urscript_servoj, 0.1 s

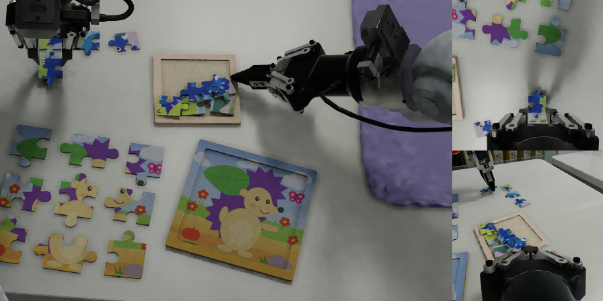R joints -3 59 -51 71 53 -17 -21, 626 48 13, 39 73 -57, 88 -47 0, 0. L joints -40 -60 107 -62 32 -44 26, 645 281 21, 18 5 -98, -1 100 5, 28. Camera 6 195 851, 52 -13 -85, -7 -99 11
servoj([-0.0439, 1.0379, -0.8836, 1.2429, 0.9209, -0.3020, -0.3581]) # right
rq_move(255) # right
servoj([-0.6946, -1.0552, 1.8676, -1.0794, 0.5605, -0.7714, 0.4612]) # left
rq_move(175) # left

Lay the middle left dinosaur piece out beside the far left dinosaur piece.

servoj([-0.0428, 1.0372, -0.8852, 1.2412, 0.9214, -0.3079, -0.3592]) # right
servoj([-0.6879, -1.0602, 1.8834, -1.0651, 0.5662, -0.7658, 0.4468]) # left
rq_move(189) # left
